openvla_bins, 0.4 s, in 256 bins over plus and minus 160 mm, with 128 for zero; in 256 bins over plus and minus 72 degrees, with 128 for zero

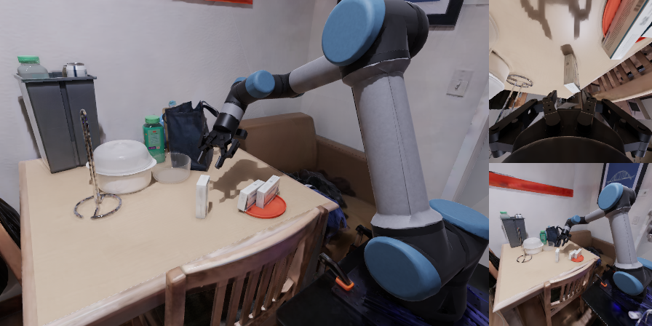R -108 -5 875, -37 88 -28, 88 24 -40, 56. Camera 526, 6 -91 -41

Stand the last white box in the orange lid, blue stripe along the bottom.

122 136 137 130 100 116 168
